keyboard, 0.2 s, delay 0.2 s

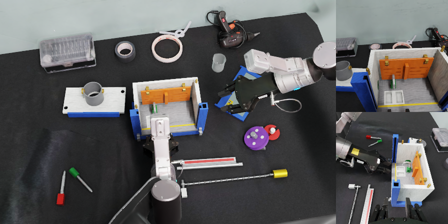R 136 911 441, -84 54 -9, -11 0 99, 30. L -32 1030 399, -9 51 86, 99 0 10, 24. Camera 1110, 0 91 41, 100 0 0

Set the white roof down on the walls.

R> r1 L> a29 f1 s1 i1 e1 z46
